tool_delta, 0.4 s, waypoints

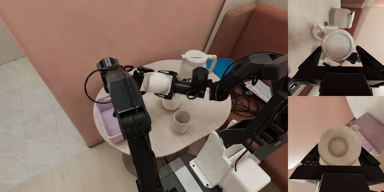R 65 492 493, -90 14 40, -16 76 -63, 90. L 15 465 476, 74 42 52, 28 -90 33, 101. Camera 682, -1 76 65, 100 1 0

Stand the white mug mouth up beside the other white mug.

R515494460490511463459 L480501456496507526500
